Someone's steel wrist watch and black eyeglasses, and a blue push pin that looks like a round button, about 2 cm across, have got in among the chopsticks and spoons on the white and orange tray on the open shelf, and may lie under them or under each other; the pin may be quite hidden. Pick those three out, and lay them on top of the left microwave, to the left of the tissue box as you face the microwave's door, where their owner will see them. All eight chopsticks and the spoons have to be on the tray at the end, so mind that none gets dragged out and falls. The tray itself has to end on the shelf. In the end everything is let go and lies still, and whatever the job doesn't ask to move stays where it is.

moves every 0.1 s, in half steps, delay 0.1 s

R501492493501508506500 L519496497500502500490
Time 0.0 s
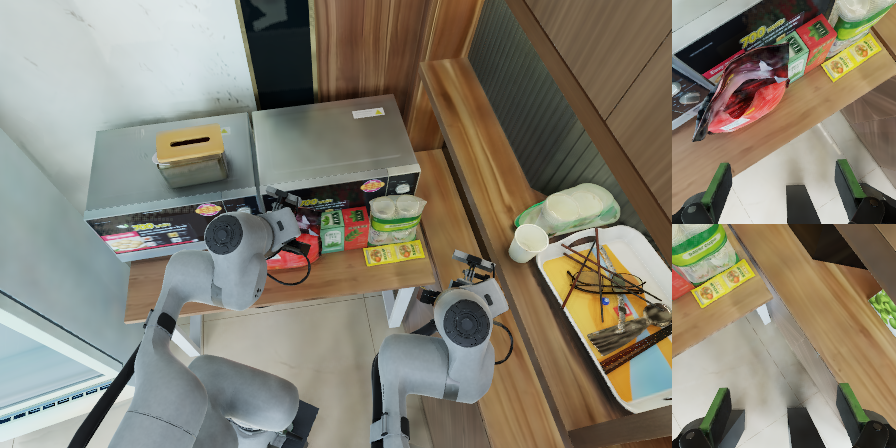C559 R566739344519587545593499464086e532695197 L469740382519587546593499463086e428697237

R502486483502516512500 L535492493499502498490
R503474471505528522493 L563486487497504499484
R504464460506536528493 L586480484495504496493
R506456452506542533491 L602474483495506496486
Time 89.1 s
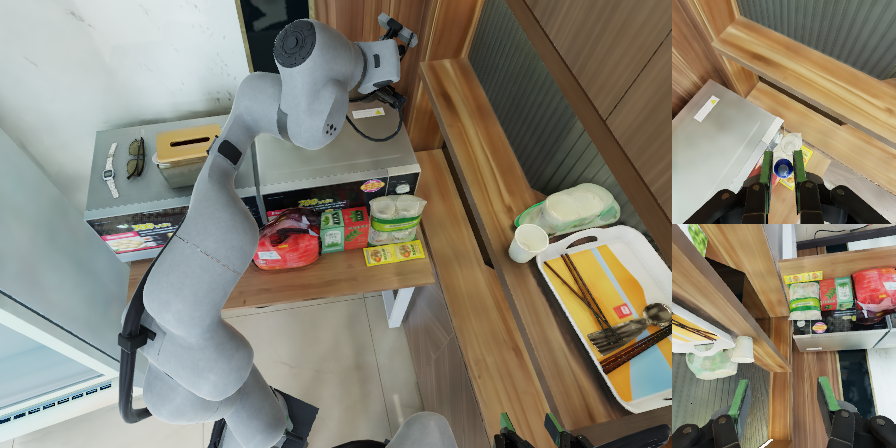C559 R573682275504567574400504501057e482710236 L529660424550571549570500428017e442669300

L222602649494458510490e477502499
L249594628494464510490e478502496
L327570575497480506490e481502494
L247600568493470508490e474502484
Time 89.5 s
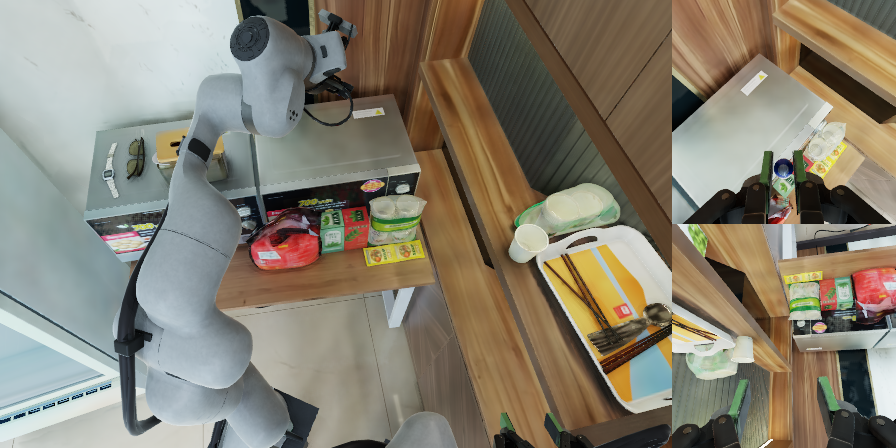C559 R573682275504567574400504501057e482710236 L493672444536575556583502444017e440669300

L314576542496478505490e480502483
L134642544489456510490e466504475
L216610519492468506490e472504476
L308578500495482503490e477502478
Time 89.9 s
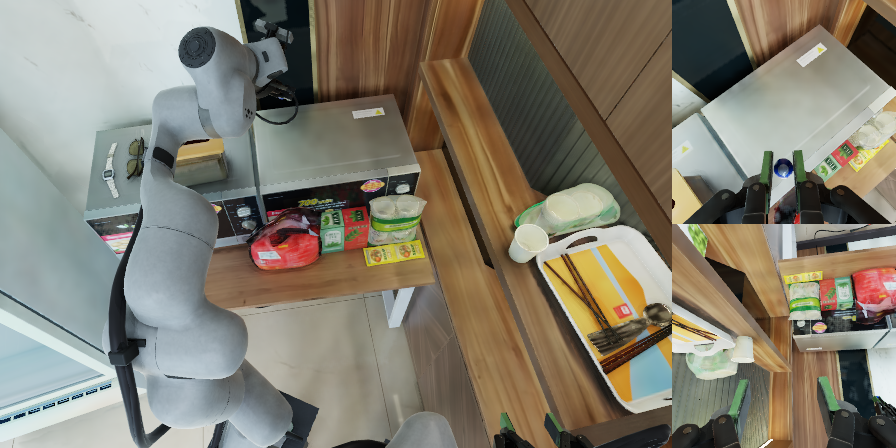C559 R573682275504567574400504501057e482710236 L451688452521579558592503461017e437669300

L222614461490470503490e472504468
L298586464494478501490e479504473
L157646407488460502490e470506460
L250610417491472500490e476504463
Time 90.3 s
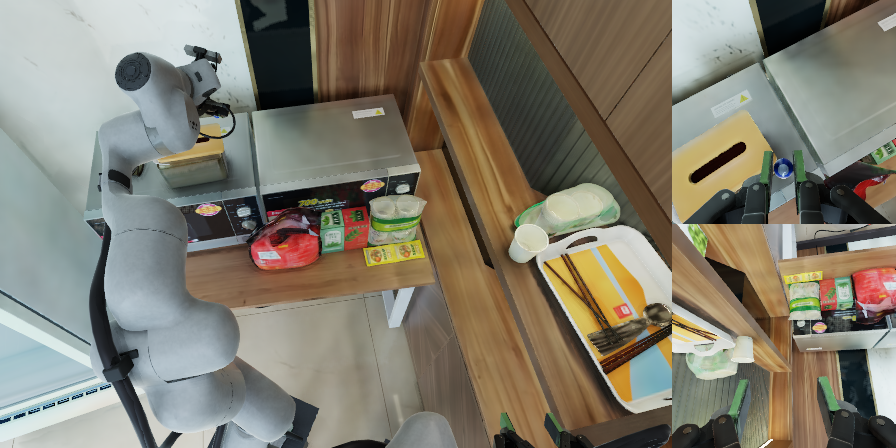C559 R573682275504567574400504501057e482710236 L413703449510582556597503477017e434670297

L204638364488464499490e476506454
L314592397495478498490e482504462
L309602370492476497490e485504458
L359582387495482496490e488504461
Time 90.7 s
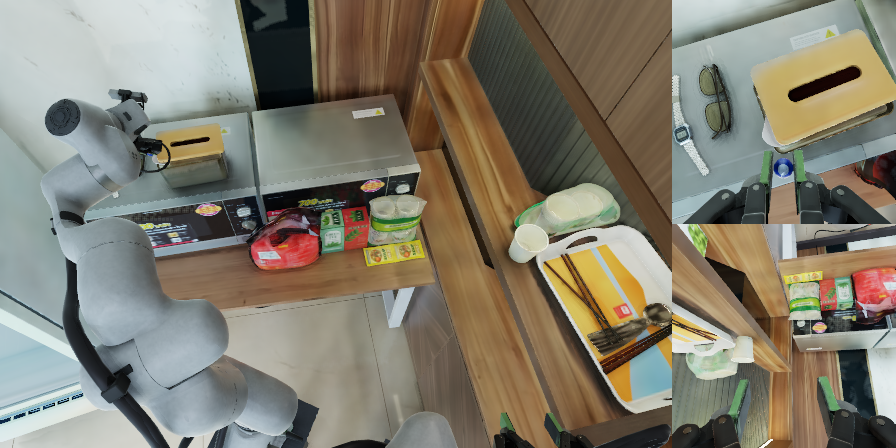C559 R573682275504567574400504501057e482710236 L373720432500586552600503496017e431671294

L410556419498490496490e490504469
L461528453
L501506484
L513498495504506500490
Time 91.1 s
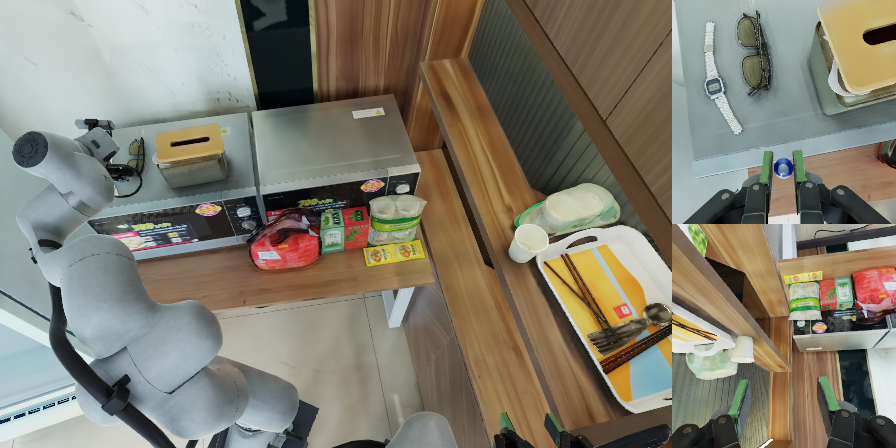C559 R573682275504567574400504501057e482710236 L361728422497587550600502503017e430671292

L513496495504506500490
L511496494502506499490
L509496491
L504496491
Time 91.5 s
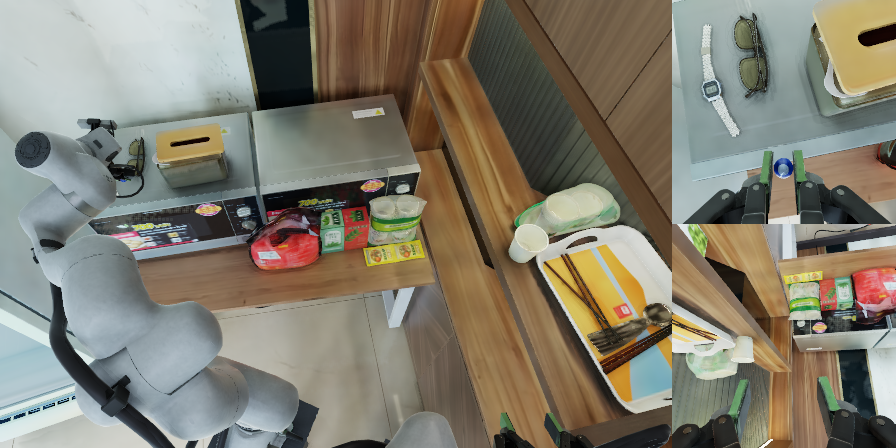C559 R573682275504567574400504501057e482710236 L362728423497586550600502501017e430671291

L504498491
L503500492
L503500496
hold
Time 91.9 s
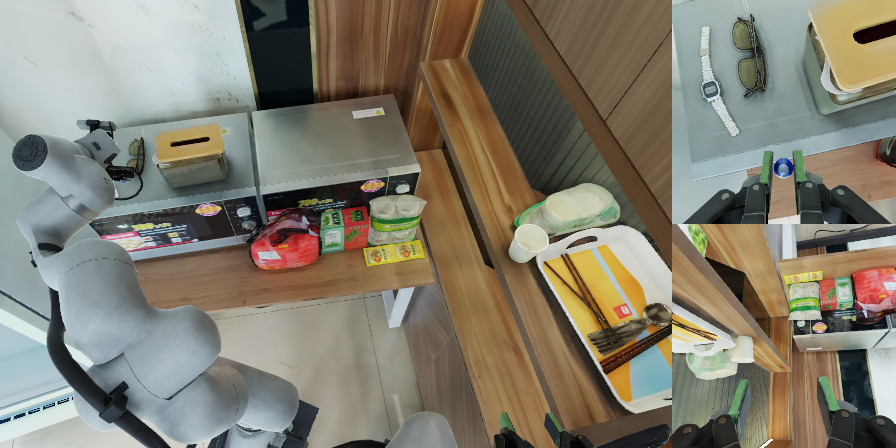C559 R573682275504567574400504501057e482710236 L362727421498586551600502500017e430671289

hold
hold
hold
hold
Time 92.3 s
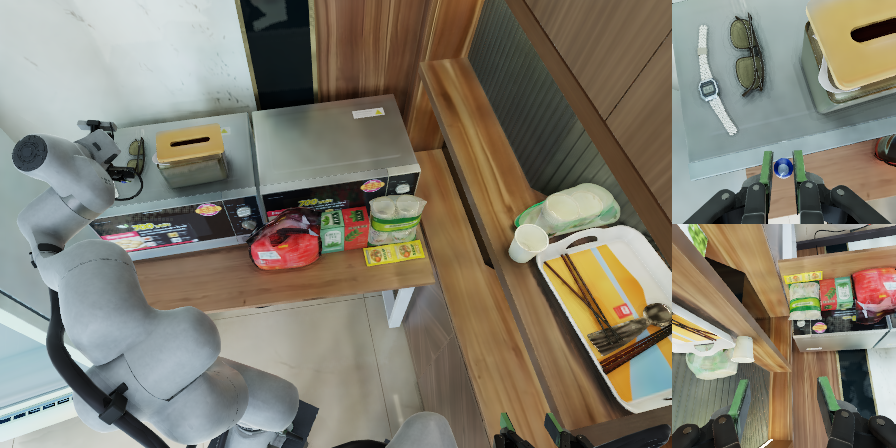C559 R573682275504567574400504501057e482710236 L362727421499586551600501500017e430671290

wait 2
L489510510500494500490
L483522518498490501490
L474542532498482501490
L463556545497476504490
L456566553497472504490
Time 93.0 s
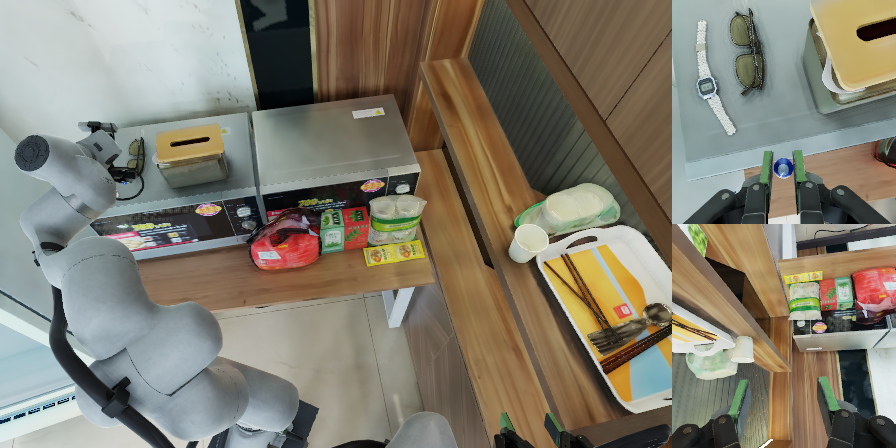C559 R573682275504567574400504501057e482710236 L361731423498587550600501504017e431671294

L451570557497472504490
L449570558499472503490
L448566559499472503490
L448562557500476504490
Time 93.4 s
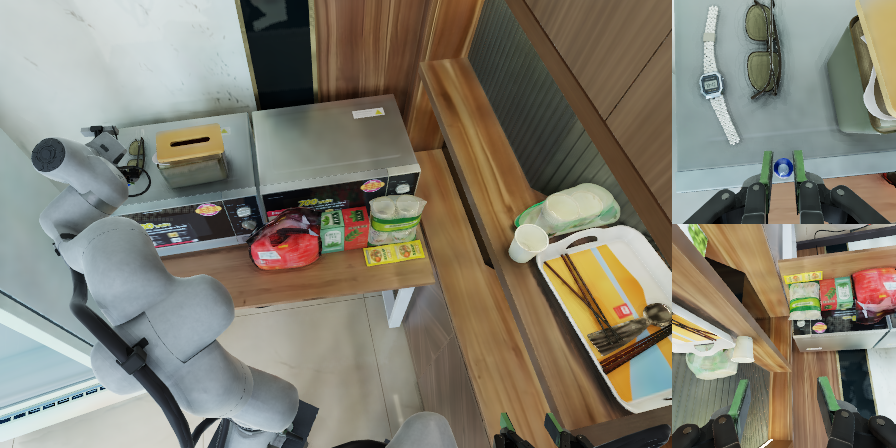C559 R573682275504567574400504501057e482710236 L357742429494587548599498516017e434671306

L448560557501480506490
L455558548502486508490
L458558540500488509490
L462552527500492509490
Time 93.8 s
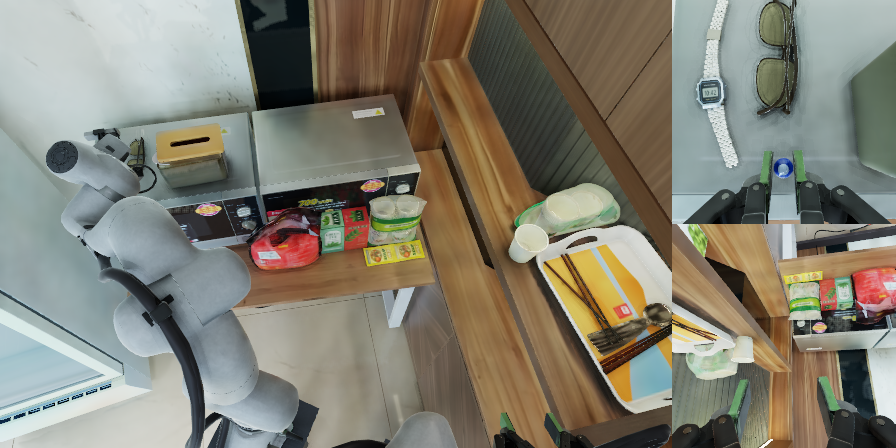C559 R573682275504567574400504501057e482710236 L353752436491587548597497523017e438673319

L467546520499494507490
L473534514501496506490
L478524509501498506490
L480512509502498508490
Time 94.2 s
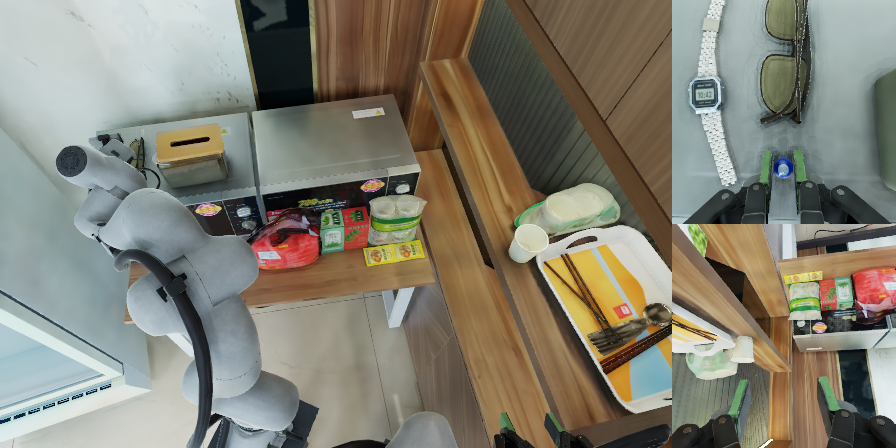C559 R573682275504567574400504501057e482710236 L352759438490588547597498525017e440675326

L481502508503498505490
L483500507503498505490
L485500506503498505490
L485500506503498505516
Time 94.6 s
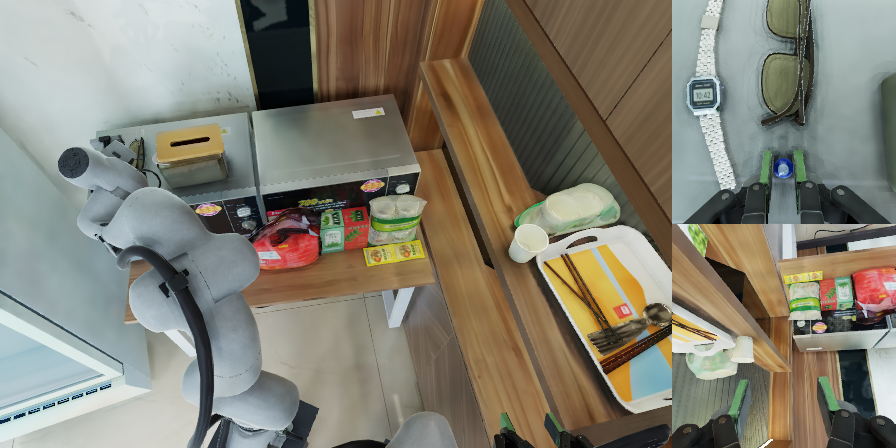C559 R573682275504567574400504501057e482710236 L351760438489588547597498525017e440676327

L485502506503498505516
L485502506503498505516
L484500504503498505509
L487488500503498505500
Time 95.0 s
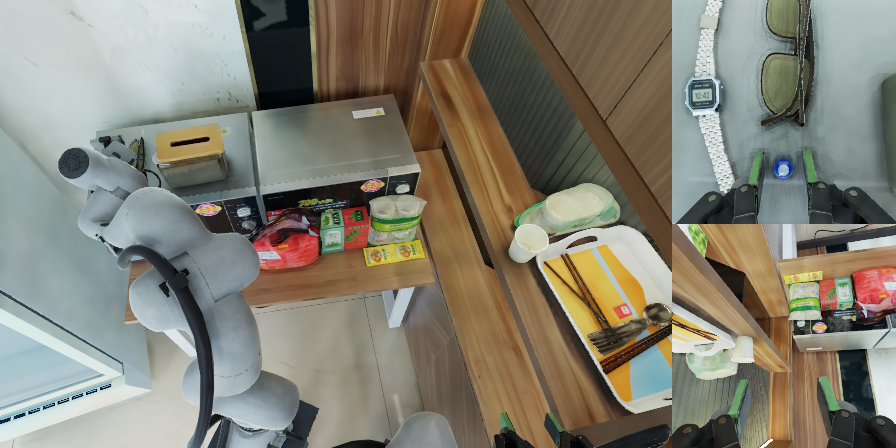C559 R573682275504567574400504501057e482710236 L351760438489588547597498525033e440676328

L486474496503498505500
L492456489
L495440482
L501424472
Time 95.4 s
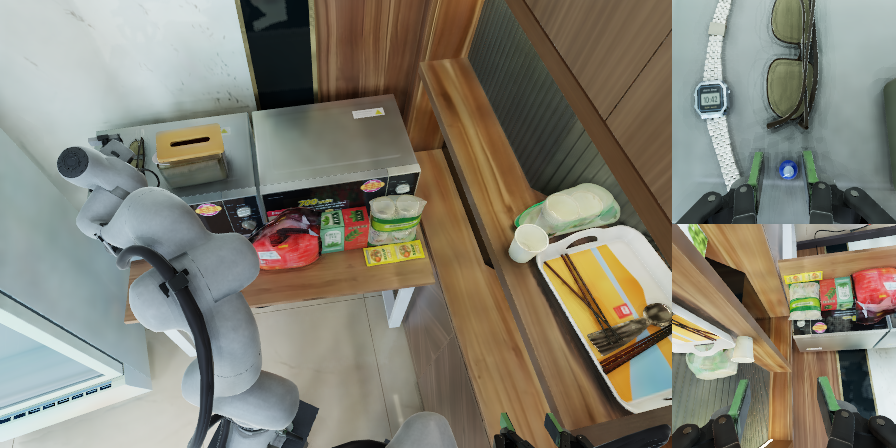C559 R573682275504567574400504501057e482710236 L349757438487587548597501525033e440675326

L510414468
L517416464
L520422460
L518446470
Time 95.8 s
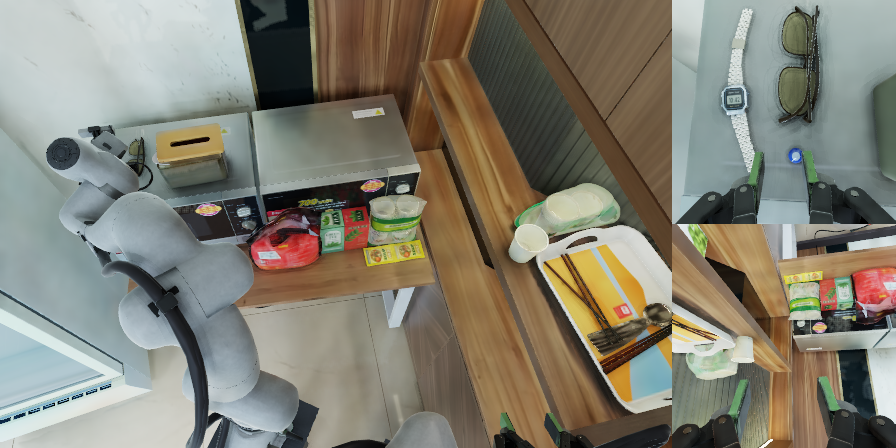C559 R573682275504567574400504501057e482710236 L349744434485586548597502525033e438673318

L517470477
L515490485
L513500491
L513504491
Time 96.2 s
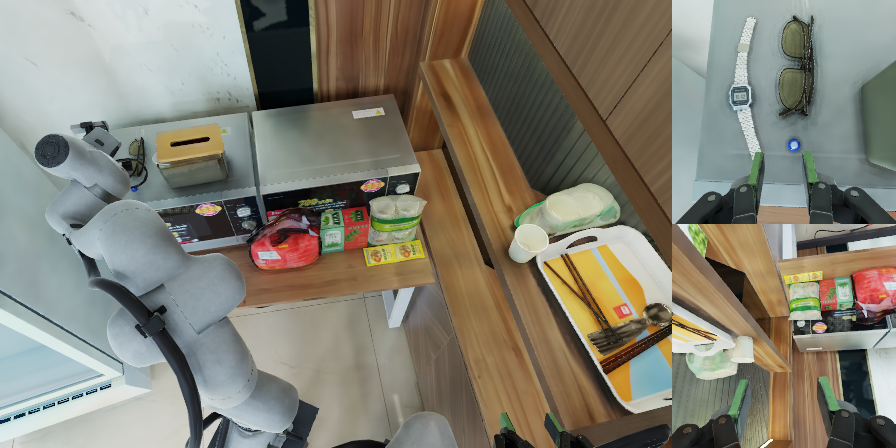C559 R573682275504567574400504501057e482710236 L349741433486586549597501525033e436671313

L511504492
L510504493
L507502492
L503500494
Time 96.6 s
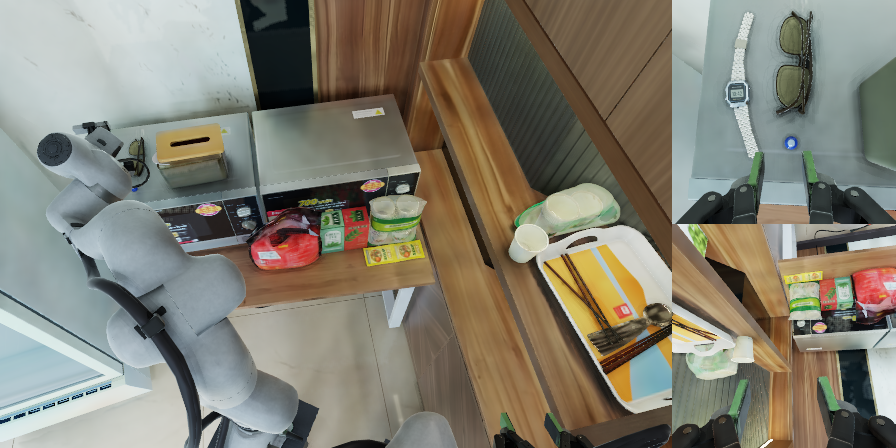C559 R573682275504567574400504501057e482710236 L351742432487587548597501526033e436671312

L503498496
hold
hold
hold
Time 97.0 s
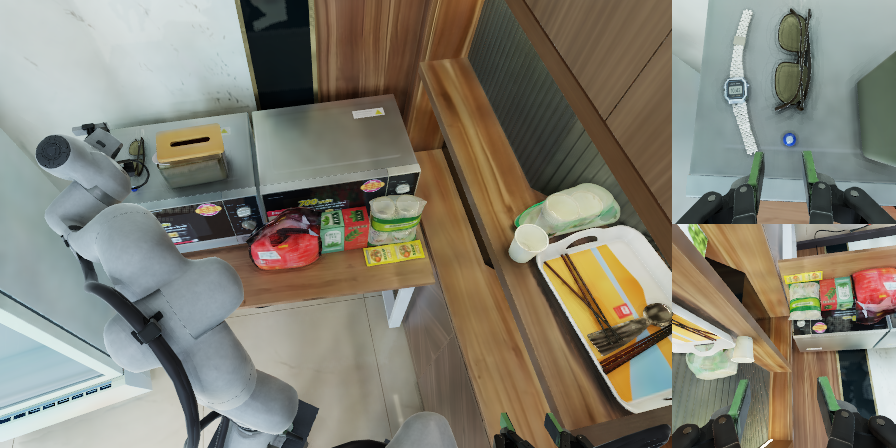C559 R573682275504567574400504501057e482710236 L351741432487587548597500526033e436671311

hold
hold
hold
hold
